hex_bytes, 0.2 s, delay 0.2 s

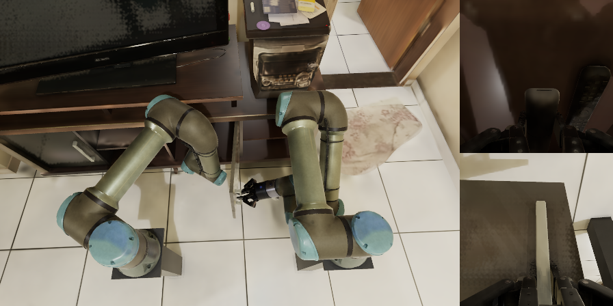R 23 1182 392, -75 66 5, -7 -1 -100, 17. L -169 1321 783, -4 82 58, -100 0 -7, 35. Camera 1408, -2 89 46, 100 2 0

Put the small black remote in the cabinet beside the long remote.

800800800800800800FFE84A7FD8D4800800800FFF
